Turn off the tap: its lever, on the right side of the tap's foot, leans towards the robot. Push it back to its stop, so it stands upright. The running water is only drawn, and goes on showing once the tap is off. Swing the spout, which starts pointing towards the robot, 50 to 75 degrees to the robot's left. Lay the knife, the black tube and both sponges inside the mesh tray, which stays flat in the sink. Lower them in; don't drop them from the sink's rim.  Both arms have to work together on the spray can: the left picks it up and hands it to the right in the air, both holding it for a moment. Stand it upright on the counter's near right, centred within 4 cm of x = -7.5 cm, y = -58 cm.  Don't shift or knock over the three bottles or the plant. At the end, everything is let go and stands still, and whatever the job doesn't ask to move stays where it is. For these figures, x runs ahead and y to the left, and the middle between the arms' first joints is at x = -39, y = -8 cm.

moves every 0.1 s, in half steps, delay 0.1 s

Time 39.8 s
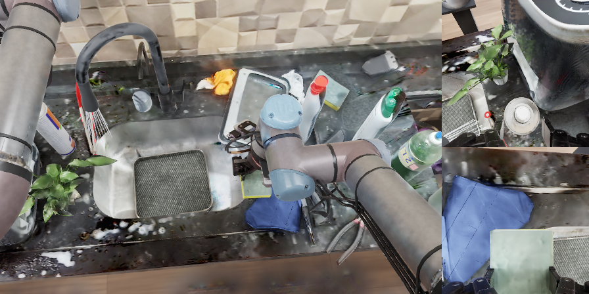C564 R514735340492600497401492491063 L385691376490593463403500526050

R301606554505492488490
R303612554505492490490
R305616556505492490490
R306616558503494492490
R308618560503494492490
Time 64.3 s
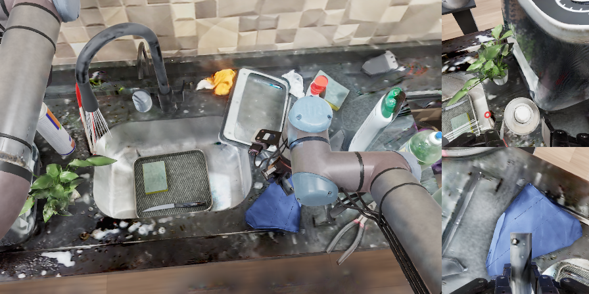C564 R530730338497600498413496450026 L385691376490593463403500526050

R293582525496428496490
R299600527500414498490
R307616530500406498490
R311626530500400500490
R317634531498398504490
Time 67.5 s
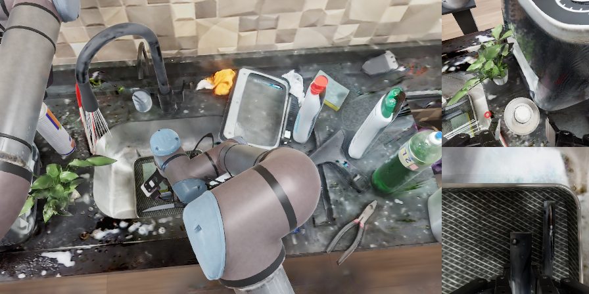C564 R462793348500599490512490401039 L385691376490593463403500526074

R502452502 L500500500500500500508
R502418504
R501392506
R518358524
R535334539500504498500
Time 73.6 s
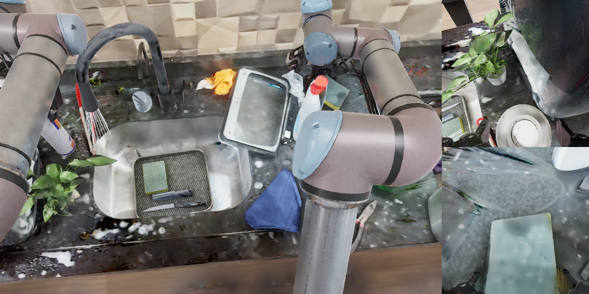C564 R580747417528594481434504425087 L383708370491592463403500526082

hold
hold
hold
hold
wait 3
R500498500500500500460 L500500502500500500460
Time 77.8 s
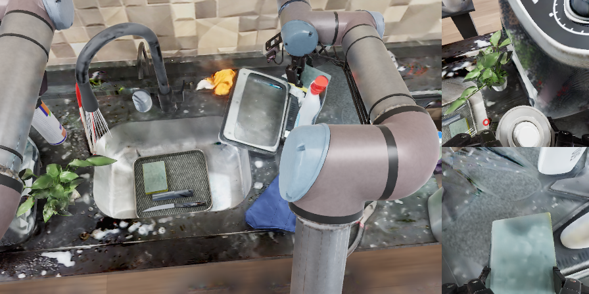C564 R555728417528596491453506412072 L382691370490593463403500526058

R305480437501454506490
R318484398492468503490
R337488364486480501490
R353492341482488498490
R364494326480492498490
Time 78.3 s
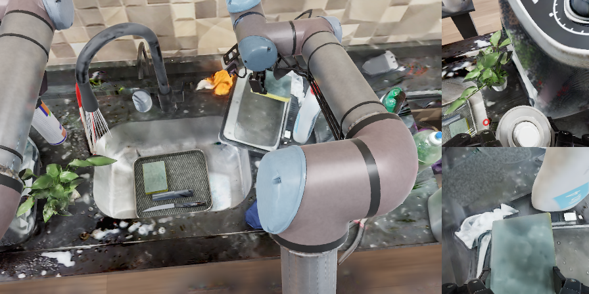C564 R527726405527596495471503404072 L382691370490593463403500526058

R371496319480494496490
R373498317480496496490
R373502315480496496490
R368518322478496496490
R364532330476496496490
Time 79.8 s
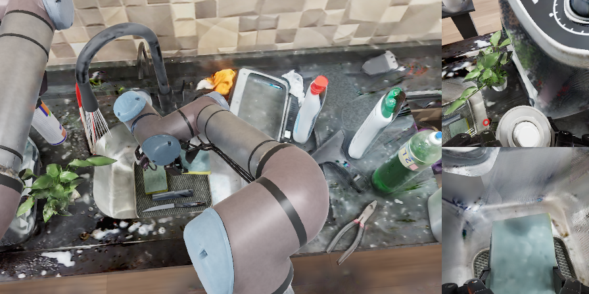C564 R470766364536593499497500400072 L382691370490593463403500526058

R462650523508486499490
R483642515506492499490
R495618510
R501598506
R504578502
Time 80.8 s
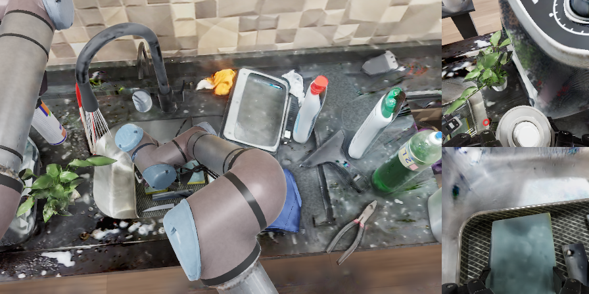C564 R466795367536593505503504400072 L382691370490593463403500526058

hold
hold
hold
hold
R500500500500500500515
R500498500500500500514
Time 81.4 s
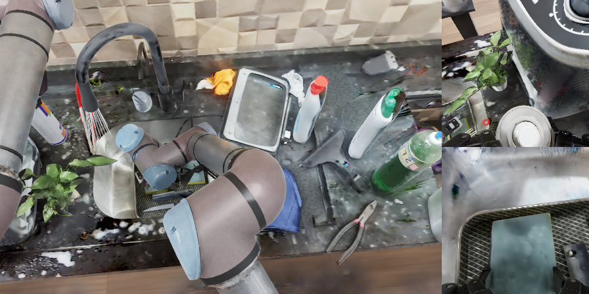C564 R466795367536593505503504400072 L382691370490593463403500526058

R500498500500500500515
R498496500500500500515
R494476499500500500514
R492456497
R486422497
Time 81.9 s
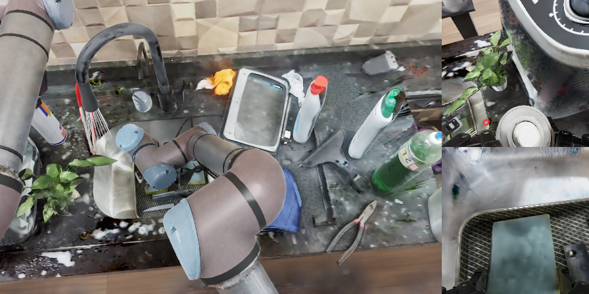C564 R466794367536593505503504400086 L382691370490593463403500526058

R480392496
R489372487503506508500 L517474489498492500490
R500360480509512515500 L534446479494486501490
R527356460522528530500 L567412462490478501490
R555356442530542545500 L597384450488470503490
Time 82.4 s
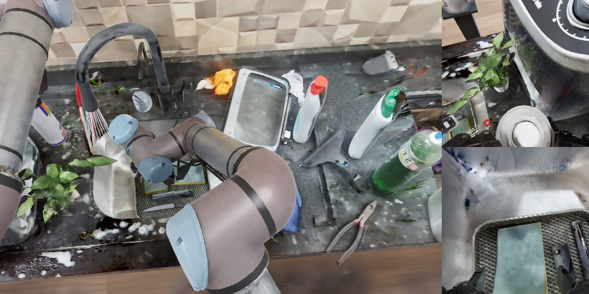C564 R465777366533594506500506400086 L385687369492592462403500522058

R576350430541554558500 L626378438486466503490
R591346419547560566500 L646380434486464505490
R594340414550564568500 L666400432494470505490
R594334410550564570500 L680418433501476506490
R583336415552566571500 L690444438507482507490
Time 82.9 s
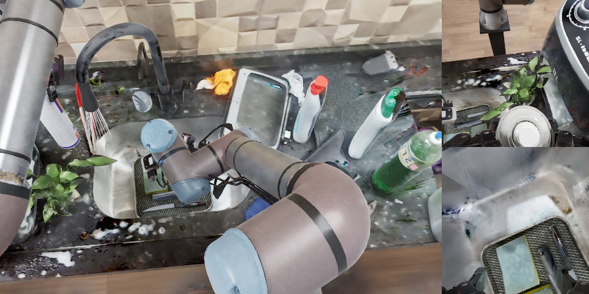C564 R477754356507597522467523409086 L405671360497589455400499506058

R573340420552568571500 L698468438510486505490
R563340423552568571500 L701490445512490505490
R556338426554570573500 L703506447514490505490
R552334426554570573500 L703520449514492505490
R550330428554570573500 L703530451514492505490
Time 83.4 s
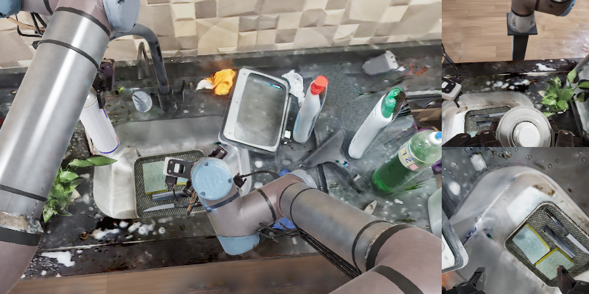C564 R487730344486585550429526435086 L435668352497592460400496499058

R550328428554570573500 L699538452510492503490
R550328428554568571500 L695544454506494499490
R544344433549562564500 L690552458502494496490
R541360439543556558500 L688558460501494494490
R530400454531538543500 L684564463499494494490
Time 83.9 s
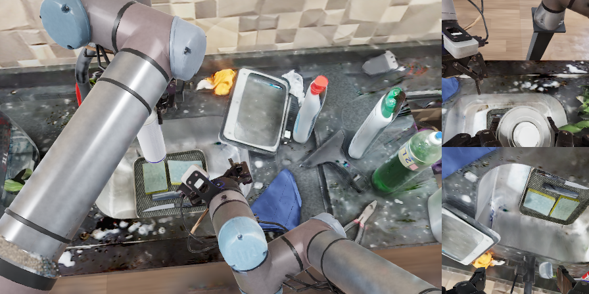C564 R494705335482561577405509470086 L465674346498593464400496495058

R519436469520524528500 L682570465497496492490
R512464481511514515500 L665572468497496494490
R505482490505506508500 L649568472497496494490
R502492494504504504500 L606550479496498496490
R500496496 L569534486
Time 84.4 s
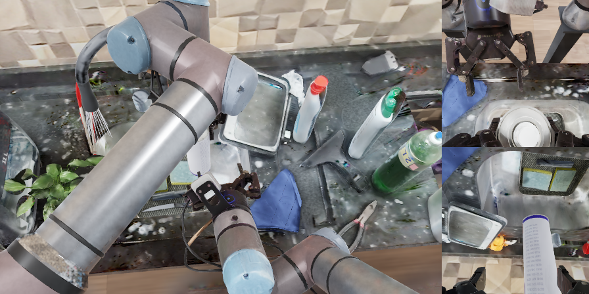C564 R496697331484553584402500481086 L489684341502593463400499493058

L537520491
L518510496
L508506497
L504502498
hold
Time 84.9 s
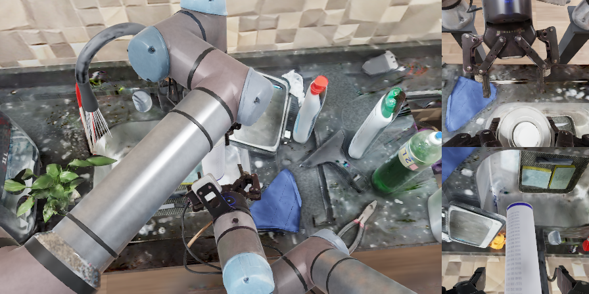C564 R496697331484552584402499482086 L494687340503593462400500493058

hold
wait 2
R496512518
R491522535
R488532553
R484538567
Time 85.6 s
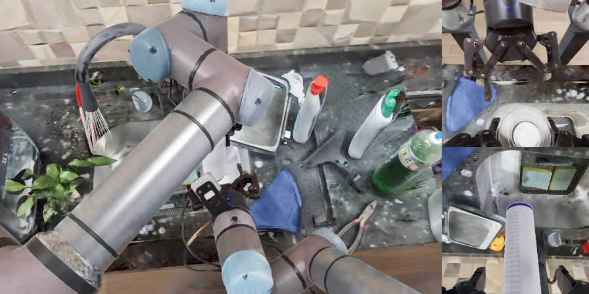C564 R496699333484552584402500482086 L494687340503592462400500493058

R484540571
R484540571
R486536565
R489532557
R492522542
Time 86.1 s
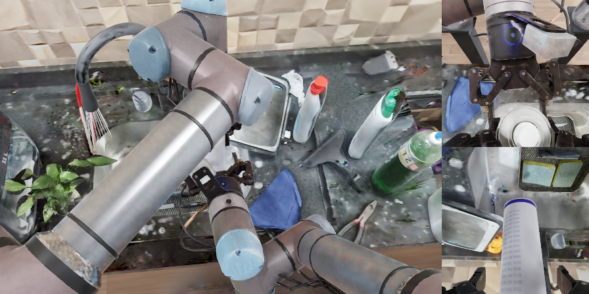C564 R493705343484552584402500482086 L494687340503592462400500493058

R496514528
R497506516
R499502508
R500500504
hold
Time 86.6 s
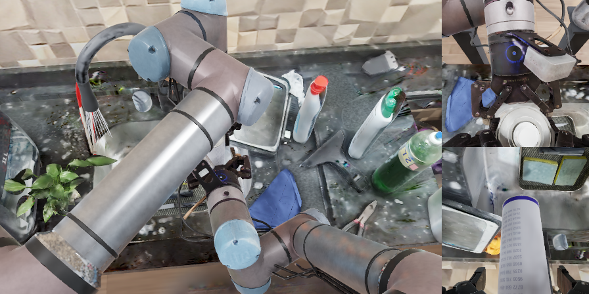C564 R493707346484552584402500482086 L494686340503592462400500493058

hold
hold
R500498500500500500460
R500498500500500500460
R500498500500500500460
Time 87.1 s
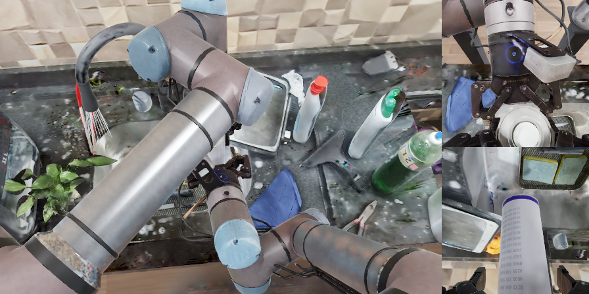C564 R493707347484552584402500482086 L494686340503593462400500493058

hold
R500500500500500500460
R500500500500500500460
R500500500500500500460
R500500500500500500460
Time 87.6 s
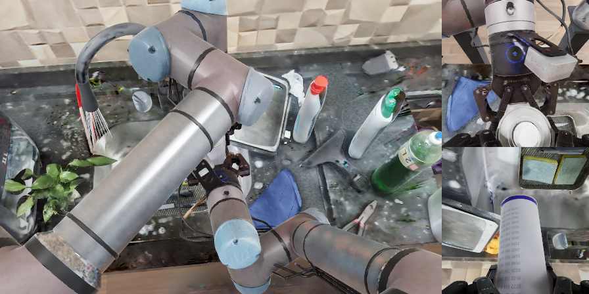C564 R493707347484552584402500482058 L494686340503593462400500493058

R500500500500500500460
hold
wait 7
L498500500500500500530
L498500500500500500529
L498498500500500500529
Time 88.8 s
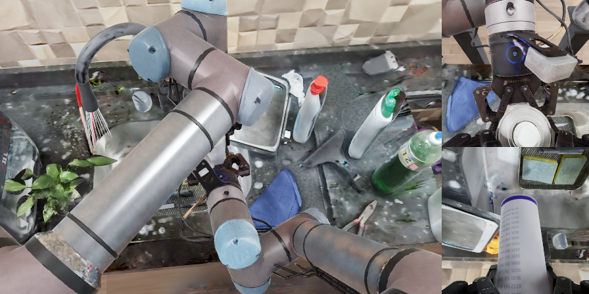C564 R493707347484552584402500482058 L494686340503593462400500493058

L498496502500500500530
L499472512500500500529
L498448524500500500514
L485418535
L472398544
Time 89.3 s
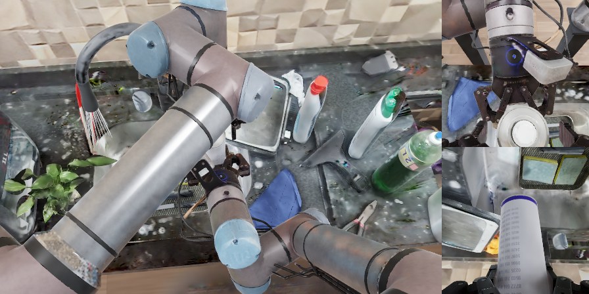C564 R493707347484552584402500482058 L494682342503592462400500493087

R527494490500508500490 L423410534
R554490482500518500490 L380428524
R603480469500534500490 L337452506
R640474456500546500490 L308466494
R671468446500556500490 L293474479
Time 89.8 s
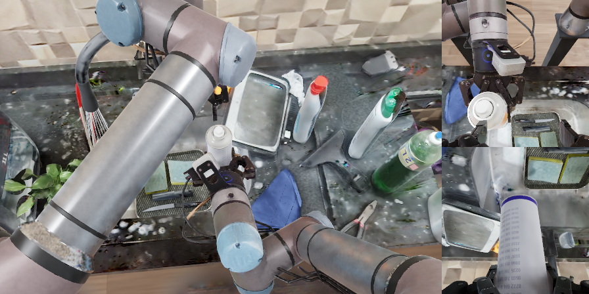C564 R500705344492552585400500490058 L478671345502592462400500493087

R690466440500562500490 L288478466
R700466437498566500490 L307478460
R704466433498568500490 L329478458
R708472433498570500490 L378484466
R710476433500570500490 L422488477
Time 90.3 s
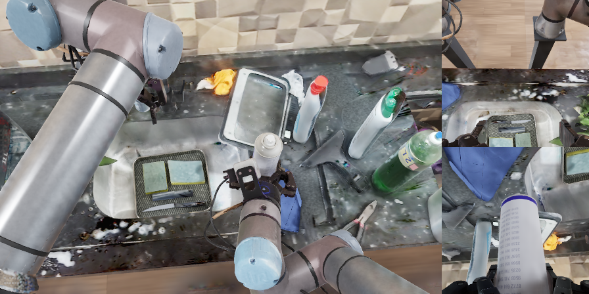C564 R529700336520552583403499523058 L449667340503592462400500493087

R712486436500572500490 L457494486
R712494436500572500490 L478496494
R712506438500574500490 L490498497
R712516440500576500490 L496500500
R712526442500576500490
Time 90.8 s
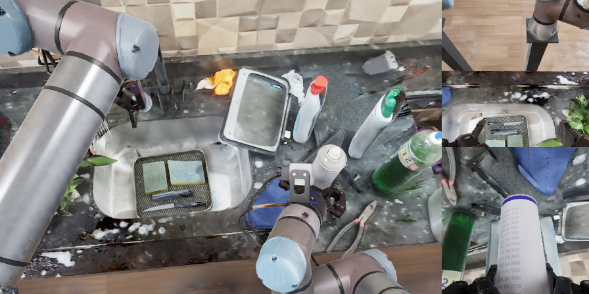C564 R561699327549552570418499558058 L444666338503592462400500493087

R711536444500576500490
R709544445500576500490
R707550445500576500490
R705554447500576498490
R703556449498576498490
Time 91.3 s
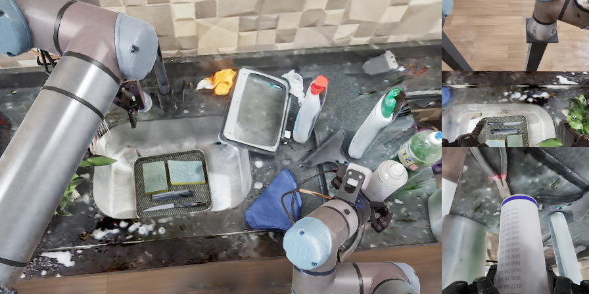C564 R593704319572552545447499585058 L444666339503592462400500493087

R678556455498568498490
R654558459498560500490
R609564471500542500490
R570572482500526500490
R539568489500514500490
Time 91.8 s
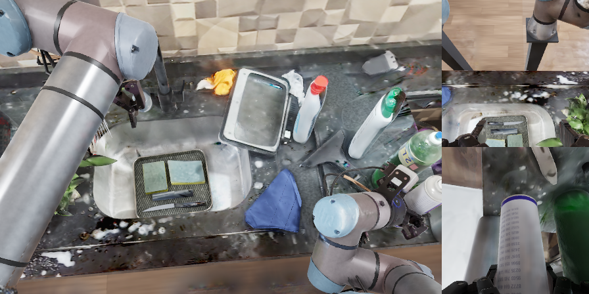C564 R616713313583552521475500597058 L444666339503592462400500493087

R519564494500506500490
R508546495
R504530496
R502518498
R500510498
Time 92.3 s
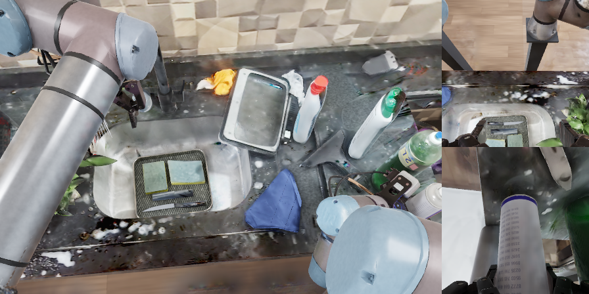C564 R619721313583552519478500598058 L444667339503592462400500493087

R500506498
hold
hold
hold
hold
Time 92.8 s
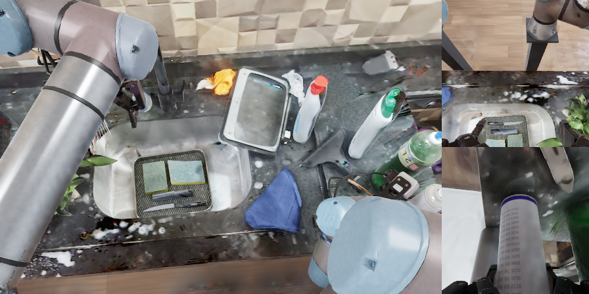C564 R619721313583552519478500598058 L444667339503592462400500493087

R500502498
R500504498
R500504500
R500506500
R500506500
R500506500
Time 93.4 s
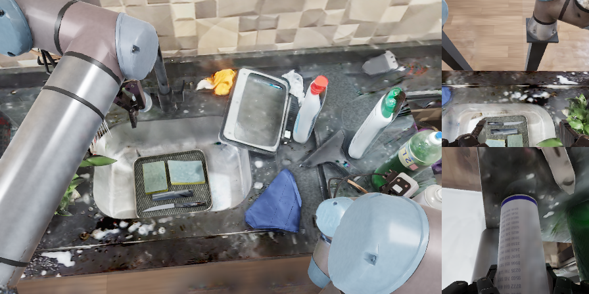C564 R619722312583552519478500598058 L444667339503592462400500493087

R500506500
R500506500
R500506500
R500506500
R500506500
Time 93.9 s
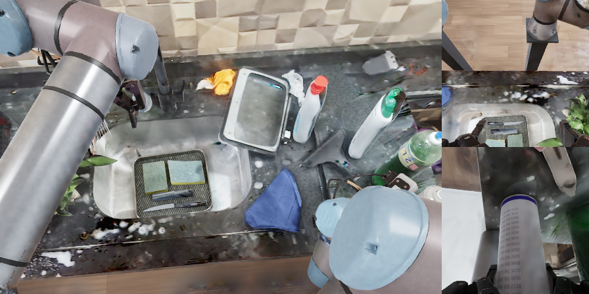C564 R619723312583552519478500598058 L444667339503592462400500493087

R500506502
R500506500
R500500500
hold
R500498500
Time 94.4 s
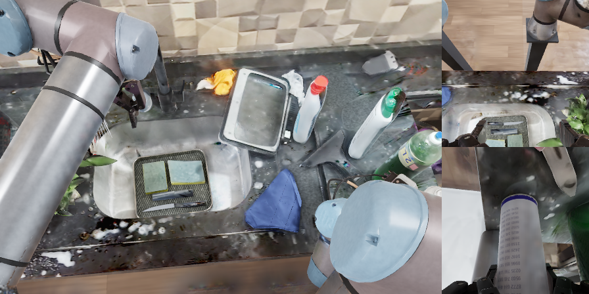C564 R619723312583552519478499598058 L444667339503592462400500493087

R500496500
R500494500
R500494500
R500494500
hold
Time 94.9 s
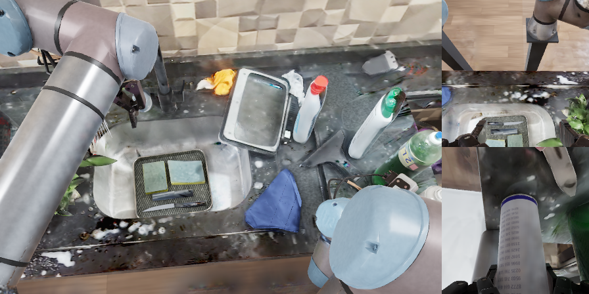C564 R619723312583552519478500598058 L444667339503592462400500493087

hold
hold
hold
R500500502502500498520
R500500500502500498520
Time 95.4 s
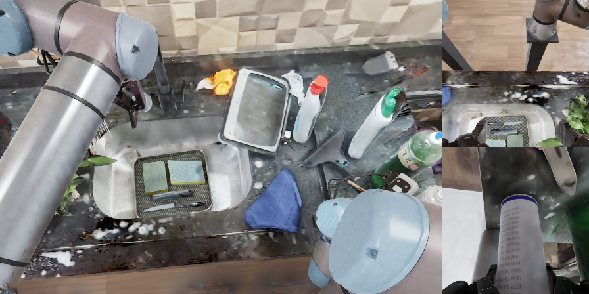C564 R619722312583552519478500598058 L444667339503592462400500493087

R498500500502500498520
R496502500500500500520
R472492494500500500520
R451484488500500500505
R427468482
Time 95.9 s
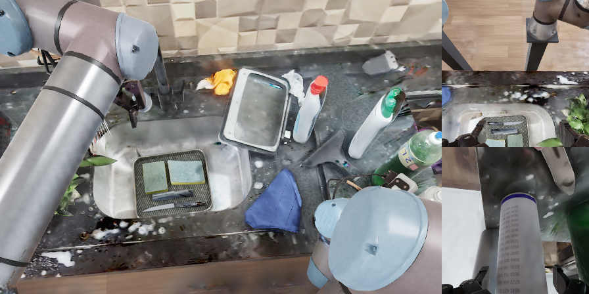C564 R617722312583552519478499598078 L444667339503592462400500493087

R411456479
R402428476
R396402473
R404390476
R414384477
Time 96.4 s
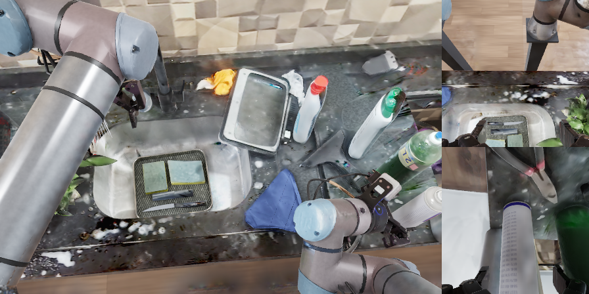C564 R604712309583552519478499598078 L444667339503592462400500493087

R439410481
R461438485
R479464490
R491482493
R496492496
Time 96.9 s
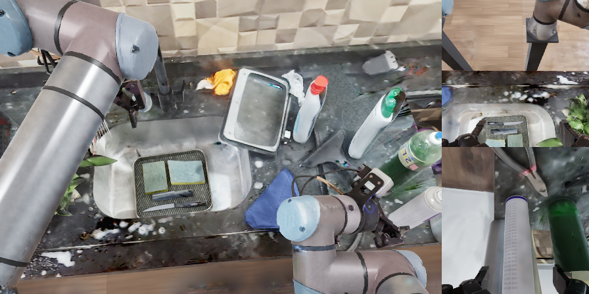C564 R596702307584551519478499598078 L444667339503592462400500493087

R498496498
hold
hold
hold
hold
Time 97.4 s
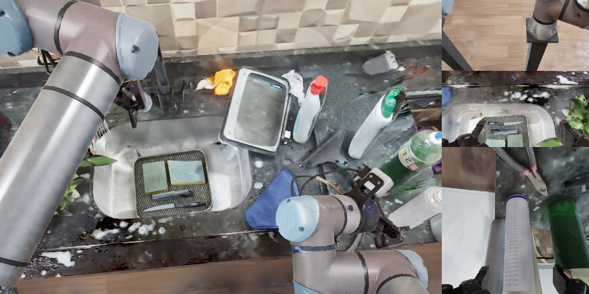C564 R596701307584551519478499598078 L444667339503592462400500493087

hold
hold
hold
hold
hold
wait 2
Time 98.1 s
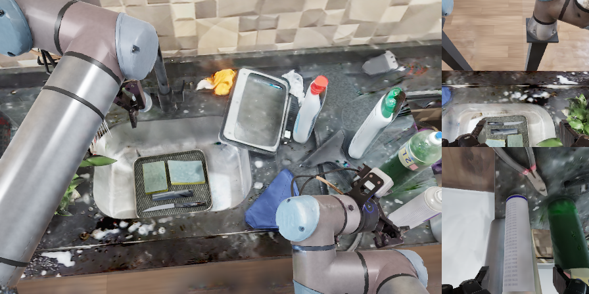C564 R596701307584551519478499598078 L444667339503592462400500493087

hold
hold
hold
hold
hold
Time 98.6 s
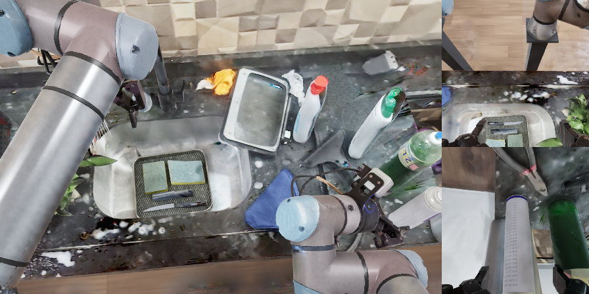C564 R596701307584551519478499598078 L444667339503592462400500493087

done
